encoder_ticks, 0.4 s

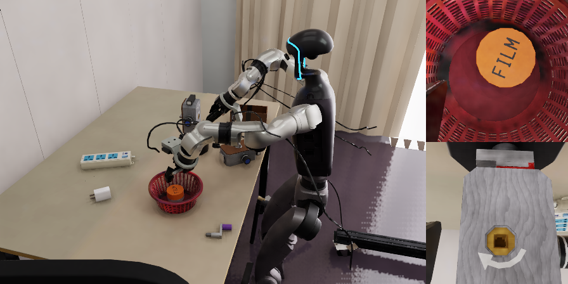R joints -111 -41 100 -3 -35 -10 54, 368 0 149, 68 12 -73, -19 98 -2, 81. L joints -76 74 -63 41 -45 46 -56, 338 331 106, 42 -19 -88, -40 -91 1, 73. Camera -97 1120 756, 32 -80 -51, -93 -37 0
788,1578,3186,2019,1646,1937,2661,81,1182,2889,1328,2519,1535,2570,1405,73

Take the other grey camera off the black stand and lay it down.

825,1649,3211,2170,1610,1905,2572,81,1182,2889,1328,2519,1535,2570,1405,74
